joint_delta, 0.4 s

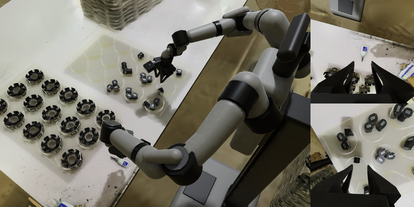R joints -38 43 -50 -110 18 64 -35, 447 -103 91, 13 28 -95, 89 -46 -1, 39. L joints -48 68 -57 -94 -50 -53 -49, 386 310 103, 0 1 -100, -24 97 1, 45. Camera 42 666 1110, 28 -50 -82, -87 -49 0

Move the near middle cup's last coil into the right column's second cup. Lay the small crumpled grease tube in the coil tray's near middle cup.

R519502508473525527523501 L519455547565380409588501
